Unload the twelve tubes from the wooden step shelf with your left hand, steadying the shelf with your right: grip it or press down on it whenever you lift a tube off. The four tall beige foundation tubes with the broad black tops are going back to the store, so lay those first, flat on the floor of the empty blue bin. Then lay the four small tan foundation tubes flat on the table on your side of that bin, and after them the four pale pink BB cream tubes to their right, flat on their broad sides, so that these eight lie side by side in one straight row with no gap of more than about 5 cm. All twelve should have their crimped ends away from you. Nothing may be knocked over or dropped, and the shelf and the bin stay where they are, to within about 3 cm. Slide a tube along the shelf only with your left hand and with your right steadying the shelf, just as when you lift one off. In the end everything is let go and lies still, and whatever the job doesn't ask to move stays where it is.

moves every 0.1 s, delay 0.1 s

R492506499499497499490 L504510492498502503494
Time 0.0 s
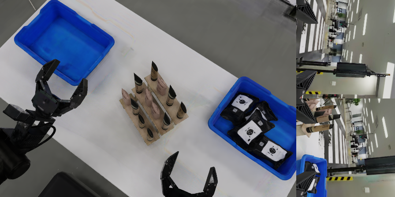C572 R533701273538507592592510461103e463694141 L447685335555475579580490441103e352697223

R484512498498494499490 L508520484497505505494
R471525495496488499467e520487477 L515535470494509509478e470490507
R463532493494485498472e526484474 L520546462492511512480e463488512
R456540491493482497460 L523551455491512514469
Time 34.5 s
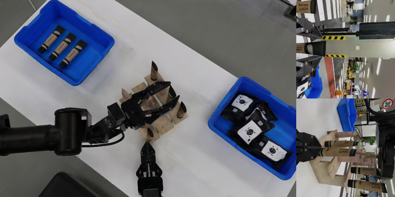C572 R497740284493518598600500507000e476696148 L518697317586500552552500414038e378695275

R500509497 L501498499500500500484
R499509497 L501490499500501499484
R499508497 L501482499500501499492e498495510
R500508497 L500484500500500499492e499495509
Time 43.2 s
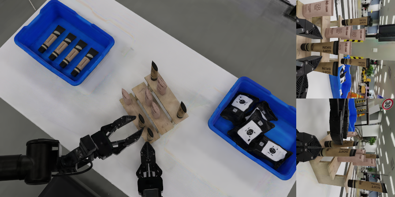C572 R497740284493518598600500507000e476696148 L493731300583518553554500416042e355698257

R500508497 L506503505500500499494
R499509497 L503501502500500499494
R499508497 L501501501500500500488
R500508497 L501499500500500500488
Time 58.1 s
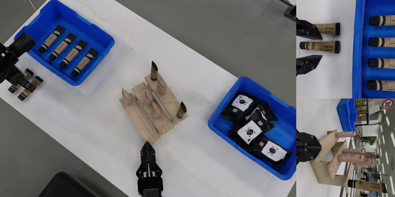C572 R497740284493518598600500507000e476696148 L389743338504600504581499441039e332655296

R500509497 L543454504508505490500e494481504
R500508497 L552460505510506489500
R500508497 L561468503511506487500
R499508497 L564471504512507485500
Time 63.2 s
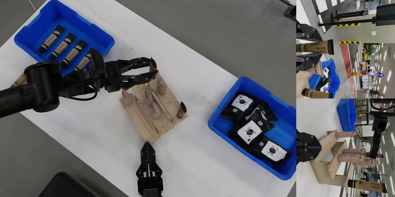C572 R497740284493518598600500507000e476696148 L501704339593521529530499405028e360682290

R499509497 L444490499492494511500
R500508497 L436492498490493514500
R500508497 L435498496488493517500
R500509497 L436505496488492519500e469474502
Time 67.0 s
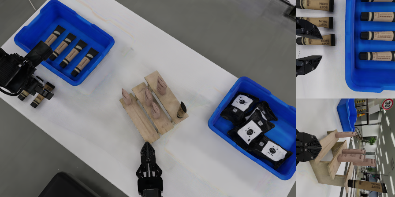C572 R497740284493518598600500507000e476696148 L411741330511599511579498439041e335660296

R500508497 L560469480512506486500
R500509497 L563473478512506485500
R500509497 L563474479512505485500
R500509497 L563475478513506484500
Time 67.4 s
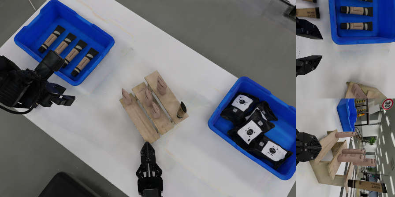C572 R497740284493518598600500507000e476696148 L436729322532591526574494433041e337665294

R500508497 L563475478514506483500
R499508497 L562476477514506483506
R500508497 L562477476513507482506
R500509497 L561478476514507482506
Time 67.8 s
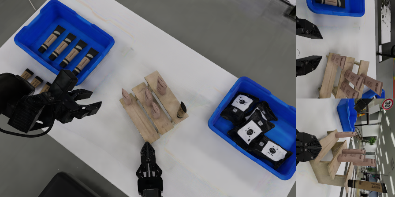C572 R497740284493518598600500507000e476696148 L462718315556572541566491425045e344676289

R500509497 L560479477515506482500
R500509497 L560481475515507481500
R500509497 L559483477515508481500
R500508497 L558488479515507482500
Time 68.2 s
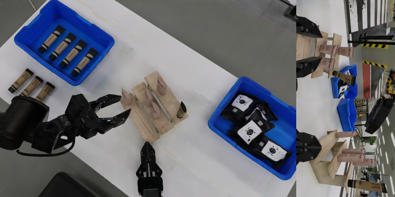C572 R497740284493518598600500507000e476696148 L487708307577542548556493417047e353687282

R500508497 L559489482515507482500
R500508497 L555493485514507483500
R500508497 L549497490514505484500e537517480
R500508497 L536503494510503489500e531513483
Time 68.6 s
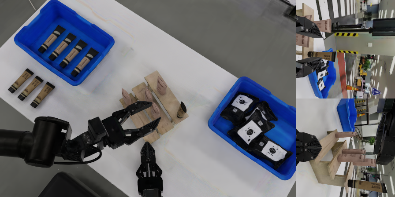C572 R497740284493518598600500507000e476696148 L509701301589507546546498411047e365693276

R500508497 L525507497506502494500
R500508497 L512505501504501497500
R499508497 L504503501
R500508497 L500503501
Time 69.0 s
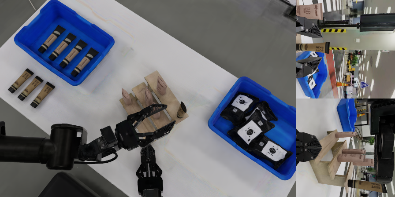C572 R497740284493518598600500507000e476696148 L515702300590499544544500410047e372696272

R500509497
R500509497
R500509497
R499509497
R500508497
R500508497
R500509497 L509502504
R500509497 L517503508
R500508497 L521502512
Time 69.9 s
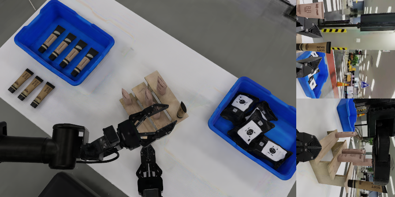C572 R497740284493518598600500507000e476696148 L519703301590500544544500410047e376696272

R500508497 L521503514
R500508497 L517503512
R500508497 L512502509
R500509497 L506501505499499500492
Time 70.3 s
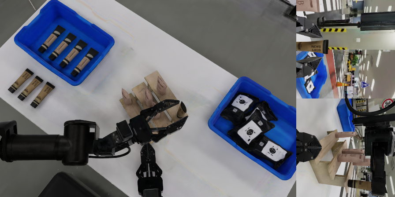C572 R497740284493518598600500507000e476696148 L526705305590500544544500410047e383695273

R500509497 L502499503499499500492e503496508
R499508497 L500499502500500500484e501495510
R500508497 L500499501501501500484
R500508497 L500500501500500500484
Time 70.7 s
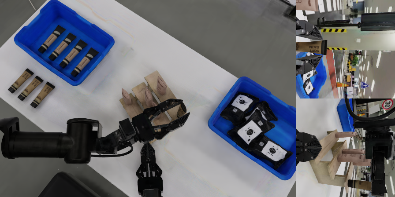C572 R497740284493518598600500507000e476696148 L527704305590500544544500410033e384695274

R500509497 L500500501500500500484
R499509497 L500491501500500500492
R500508497 L499483501500500500492
R500508497 L500484501500500499492
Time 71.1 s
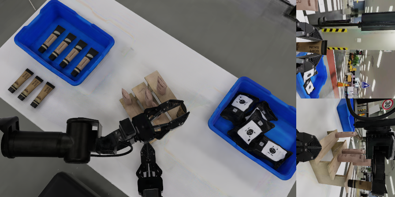C572 R497740284493518598600500507000e476696148 L527703305590501544544500410033e384694275

R500508497 L501491500e500496507
R500508497 L500498500e500497506
R500508497 L500498500
R500508497
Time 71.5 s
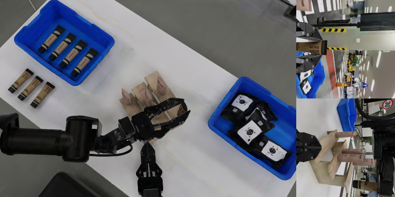C572 R497740284493518598600500507000e476696148 L527701305590500544544500410033e382693277

R500508497
R499508497
R499509497
R500509497
R500509497 L490500494498499502490
R500509497 L479500488497498505490
R500509497 L462503479493498509490
R500508497 L450504474489497511490
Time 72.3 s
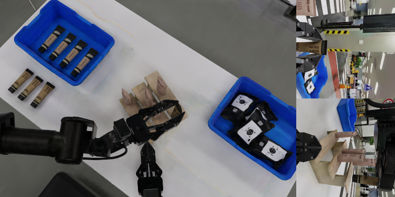C572 R497740284493518598600500507000e476696148 L518702302588509547547499412033e375693278

R499508497 L441506477487496513490
R500508497 L439508480486496515490
R500508497 L437511489486495517490
R500509497 L438512494485495517490
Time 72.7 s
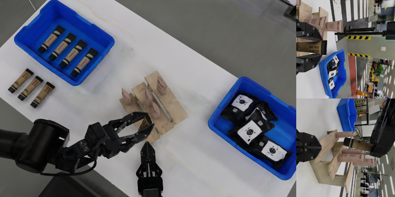C572 R497740284493518598600500507000e476696148 L493708295579539548554493416033e359690279

R500509497 L439514503485494517490e472492498
R500508497 L440517508485494517490e476491500
R500508497 L441519514485493518490
R500509497 L441521519486493518490
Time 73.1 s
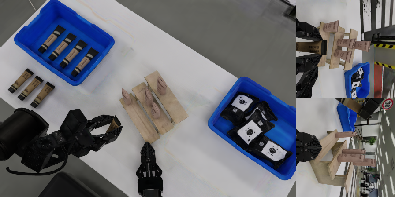C572 R497740284493518598600500507000e476696148 L468716296560569540563489423033e349685281

R500509497 L443523525486493518490
R499508497 L442526528486493518490
R500508497 L444525532487494517490
R500508497 L444526534487494517490
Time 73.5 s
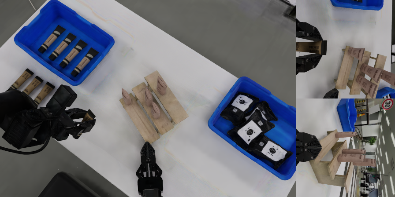C572 R497740284493518598600500507000e476696148 L445726304537589527571491430033e341676287

R500509497 L445528537488493517490
R500509497 L446530537488494516490e496472520
R500508497 L451532534488495515490e502477519
R500508497 L454532535490495514490
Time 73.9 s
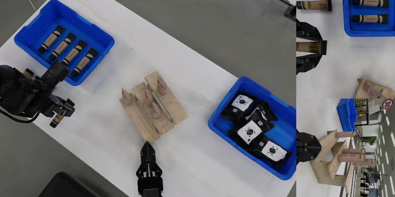C572 R497740284493518598600500507000e476696148 L424738318514598512578496437033e339667294

R500509497 L467529526492496510490
R500509497 L477526519495497507490
R500509497 L487521510497499504490
R500508497 L492517506498499502490
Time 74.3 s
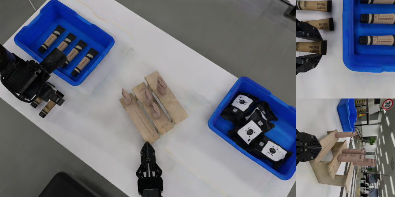C572 R497740284493518598600500507000e476696148 L414749326503600504580500440033e343666297

R500508497 L496513503498499501514
R499508497 L498511501499500500511
R499508497 L499506500500500500509
R500508497 L499502499
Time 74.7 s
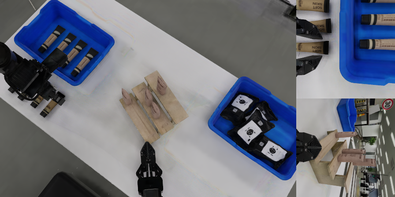C572 R497740284493518598600500507000e476696148 L413752327502600504580500441043e345667297

R500508497
R500509497
R500509497
R500509497
R500509497
R500509497
R500509497
R499508497 L502489497501500499500
R500508497 L504477495502501497500
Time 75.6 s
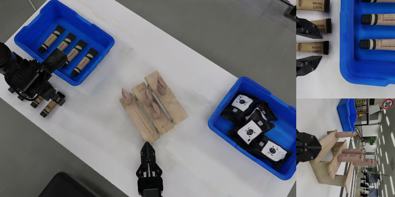C572 R497740284493518598600500507000e476696148 L413751327502600503581500441043e342666296

R500508497 L515470488509503491500
R500508497 L525470481515504487500
R500508497 L535476473519506482500
R500508497 L540481475522506479500
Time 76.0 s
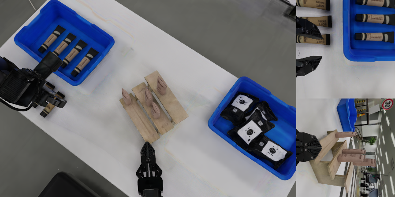C572 R497740284493518598600500507000e476696148 L422740323521595523578498438043e333664292

R500508497 L542485477522507478507
R500508497 L544487481522507478507
R500508497 L545490488522507478509
R500509497 L546493488520507478506
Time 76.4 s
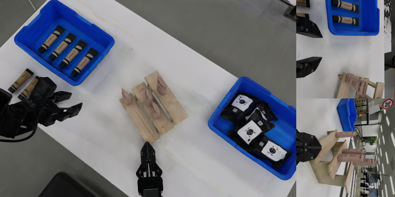C572 R497740284493518598600500507000e476696148 L441733320552569550571497430050e326668281

R499509497 L547496491520506479506
R499509497 L548498495520505480500
R500509497 L546501494517504483500
R500509497 L543502495515504485500
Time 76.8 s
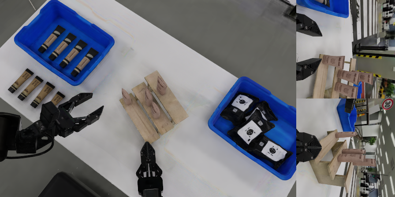C572 R497740284493518598600500507000e476696148 L460729318572533561565498424055e332682269

R500509497 L534502496511503489500
R500508497 L524504497507502494500
R500508497 L513501499504501497500
R500508497 L505500499
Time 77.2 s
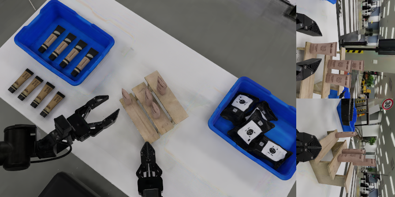C572 R497740284493518598600500507000e476696148 L471729317577518562563500422055e341690264

R500508497
R500508497
R500508497
R499508497
R500509497
R500509497
R500509497
R500509497 L507503506
R500508497 L514507512
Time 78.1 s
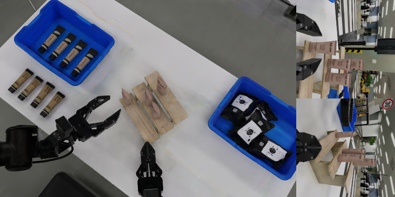C572 R497740284493518598600500507000e476696148 L472730317577517561562500422055e344692264

R500508497 L518510516
R500508497 L519511517
R500508497 L514509513
R500508497 L510506510
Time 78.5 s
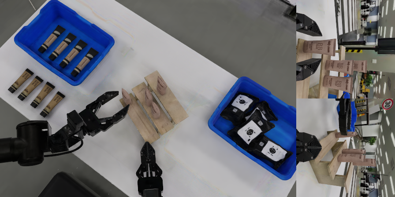C572 R497740284493518598600500507000e476696148 L479733323577517561562500422055e350694265

R500508497 L505504505500500500494
R500509497 L503502503500500500494
R499509497 L500502501500500500488
R499509497 L500501500500500500488
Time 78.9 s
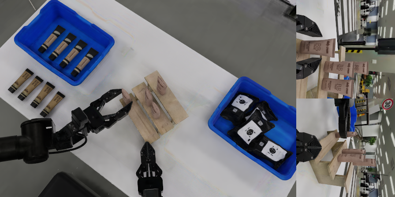C572 R497740284493518598600500507000e476696148 L481734324577517562562500422049e353695266

R500508497 L500501500500500501488
R500508497 L500501499500500501488
R500508497 L500490500500500500488
R500508497 L500482500500500500488
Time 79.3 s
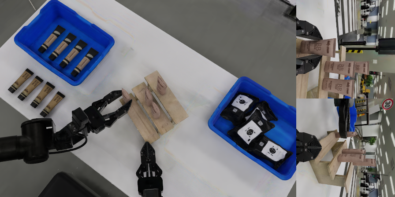C572 R497740284493518598600500507000e476696148 L481734324577518562562500422037e353695266

R500508497 L500485500500500499494
R500508497 L500493501500500499494e499501497
R500508497 L499499501500500500494
R500508497 L500500500500500500504
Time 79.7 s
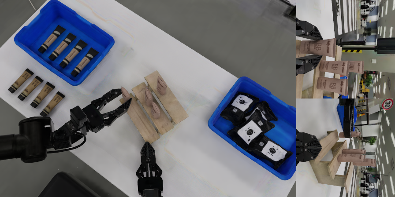C572 R497740284493518598600500507000e476696148 L481730324577517561562500422037e351694266

R500508497 L500500500
R499508497
R500508497
R500509497
R500509497
R500509497
R500509497 L489501498496499504500
R500509497 L477501496493498507500
R500508497 L463498492487497512500
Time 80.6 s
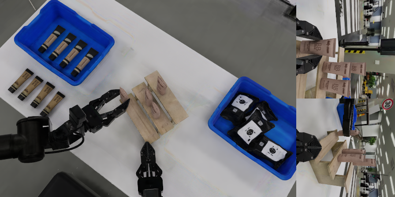C572 R497740284493518598600500507000e476696148 L476731324575525562564499423037e346691267

R500508497 L454501489482496516500
R500508497 L453497488480496518500
R499508497 L454499488478495520500
R500509497 L455499490478495521500
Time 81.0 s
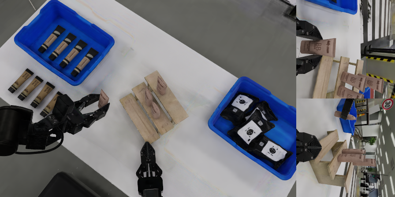C572 R497740284493518598600500507000e476696148 L455736318558563552570495429037e337683274

R500509497 L456499494479496521500
R500509497 L455501496480495521500
R500509497 L452504497480494521500e511492522
R500509497 L453512496480495520500e507487522
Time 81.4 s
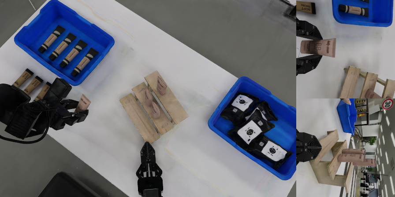C572 R497740284493518598600500507000e476696148 L436738312529591529576496436037e337678282

R500508497 L453517498481495519500
R500508497 L463524500487496514500
R500508497 L476527501492498509500
R500508497 L487524499495499505500e502491511
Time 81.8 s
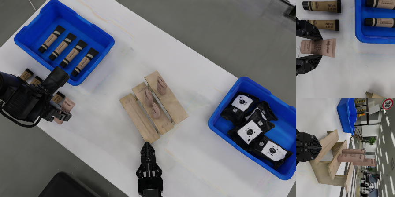C572 R497740284493518598600500507000e476696148 L421746312509599511580500440037e339674288

R500508497 L495519501497499503500e502490511
R499508497 L496514504499500502514
R500508497 L499511501499500501513
R500509497 L500506500500500501510
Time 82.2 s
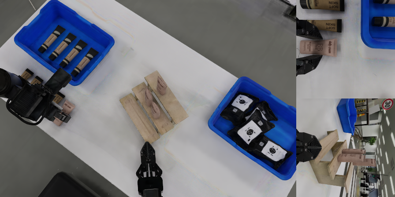C572 R497740284493518598600500507000e476696148 L420753312506599509581500441046e340673290

R500509497 L500502499
R500509497
R500509497
R500509497
R500509497
R500509497
R500508497
R500508497
R500508497 L504489500501501498500
R500508497 L508477499502501497500
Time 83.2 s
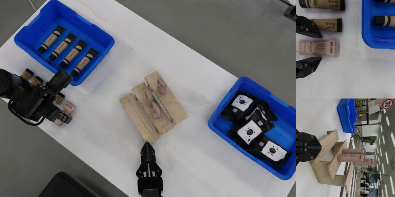C572 R497740284493518598600500507000e476696148 L420752312507599509580500441049e340673290

R500508497 L524469498508502492500
R500508497 L539468496513503487500
R500508497 L550473490516505483500e495504492
R500508497 L554477489519505481500e497509488
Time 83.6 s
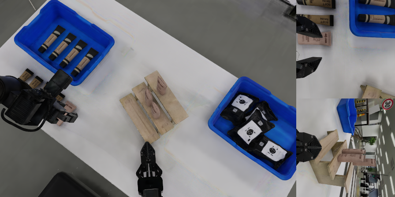C572 R497740284493518598600500507000e476696148 L434740313523594526578498438049e339674288

R500508497 L552482486520506480500
R500508497 L551485483519506479500
R500508497 L548488483519506479500
R500508497 L547489483519506479500
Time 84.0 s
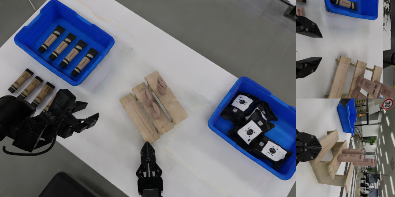C572 R497740284493518598600500507000e476696148 L455731310552569550572496431049e339680280

R500508497 L546492483519506480500
R499509497 L546495485519506480500
R499509497 L548498486519506481500
R500509497 L549500487519505482500
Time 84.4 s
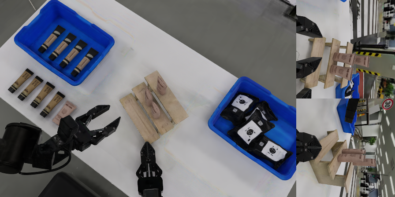C572 R497740284493518598600500507000e476696148 L476725306573532561565496424049e345690269

R500509497 L548502489516504484500e542527474
R500509497 L545504492514503487500e547522478
R500509497 L533506496510502492500
R500508497 L524506497506502495500
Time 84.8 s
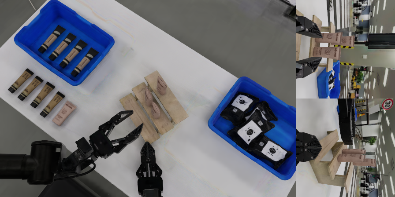C572 R497740284493518598600500507000e476696148 L493724302580503560560499420049e359698261

R500508497 L512504500503501498500
R500508497 L504503500
R500508497
R500508497
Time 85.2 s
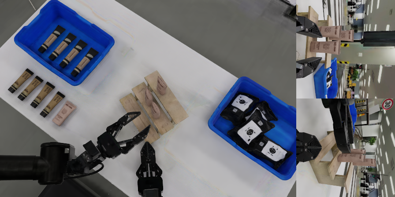C572 R497740284493518598600500507000e476696148 L496724301580500559559500420049e366700260

R500508497
R500508497
R500508497
R500508497
R500509497 L508503506500498500500
R500509497 L516504511500497500500
R500508497 L520502516
R500508497 L520502518
R500509497 L515502515
